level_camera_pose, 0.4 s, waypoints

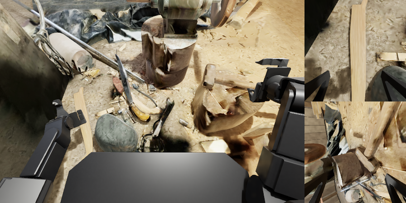R 385 389 332, 1 57 82, 2 82 -57, 100. L -391 628 259, -25 82 52, 91 1 42, 88. Base. Camera 760, 0 87 50, 100 -1 0
R596597333501557582502582443100 L402657315475582552591501542088 B500500500

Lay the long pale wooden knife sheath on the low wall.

L404659314475582552591500542087
